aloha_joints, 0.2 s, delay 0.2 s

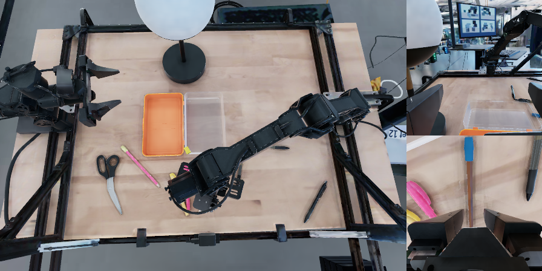R joints 25 144 124 -69 -4 -45, -215 -16 28, -5 -1 -100, -33 -94 3, 29. L joints -1 0 1 3 -7 3, 16 220 218, 11 -99 7, -99 -11 -3, 80. Camera -306 12 809, 30 -2 -95, -3 -100 1
[-0.016, 0.007, 0.024, 0.057, -0.116, 0.055, 1.00, 0.432, 2.521, 2.170, -1.211, -0.065, -0.793, 0.36]

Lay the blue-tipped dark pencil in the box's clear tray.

[-0.016, 0.007, 0.024, 0.057, -0.116, 0.055, 1.00, 0.432, 2.527, 2.146, -1.183, -0.066, -0.791, 0.36]
